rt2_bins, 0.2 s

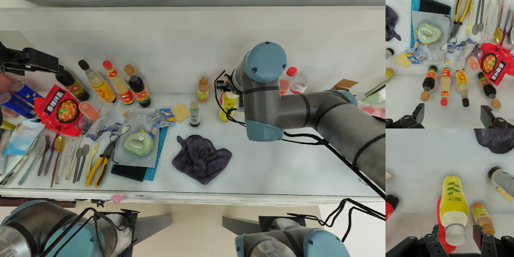R 496 -123 203, 46 1 -89, -2 100 0, 58. L 380 365 420, 47 1 -88, -1 100 0, 88. Camera 94 4 732, 42 3 -91, 2 -100 -2

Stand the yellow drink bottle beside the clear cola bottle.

0 128 128 129 128 126 126 205 128 128 128 128 128 128 0
